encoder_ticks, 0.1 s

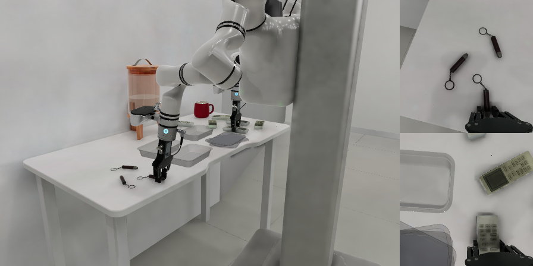R joints 30 78 -139 -87 61 66 38, 268 -291 23, 0 0 -100, 9 -100 0, 43. L joints 9 -92 113 106 -30 -72 -32, 209 332 13, 17 2 -98, 16 -99 1, 25. Camera -394 1014 425, 53 -80 -28, -83 -56 0
2391,2941,472,1061,2739,2799,2478,43,2153,1001,3339,3255,1702,1231,1679,25

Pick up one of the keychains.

2391,2941,472,1061,2739,2799,2478,30,2153,1001,3339,3255,1702,1231,1679,21
